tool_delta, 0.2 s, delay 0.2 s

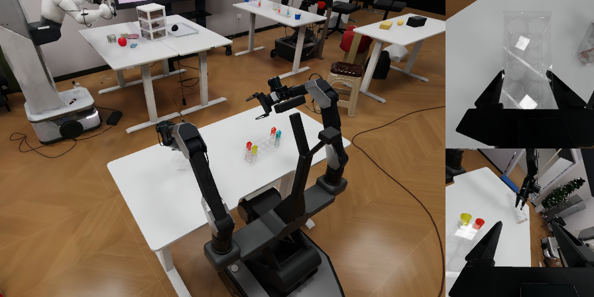R 151 744 1208, -84 15 -52, -47 -68 57, 93. L -167 902 1098, 37 71 60, 93 -27 -25, 80. Camera 995, 0 64 77, 100 0 0

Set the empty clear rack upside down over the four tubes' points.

R500500499500500500501 L529552511483497470459
